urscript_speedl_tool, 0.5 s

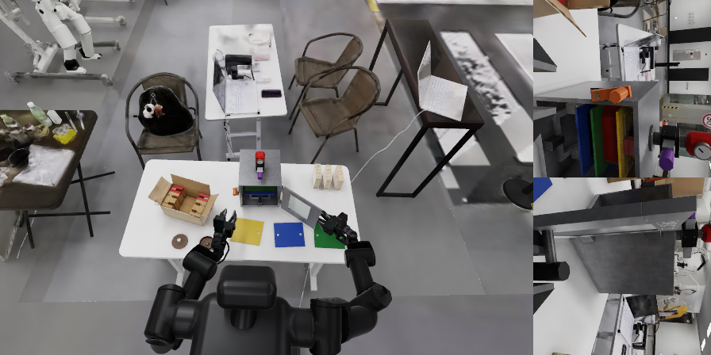R 276 1288 644, -68 20 71, 72 0 69, 26. L -145 1220 611, 17 28 94, 98 -2 -18, 34. Camera 1380, 2 83 56, 100 -2 0

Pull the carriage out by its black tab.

speedl(in_tool([0.002, 0.005, -0.049, 0.00, 0.00, 0.00]), a=5) # right
rq_move(191) # right
speedl(in_tool([-0.044, 0.084, 0.086, 0.11, -0.17, -0.04]), a=5) # left
rq_move(162) # left
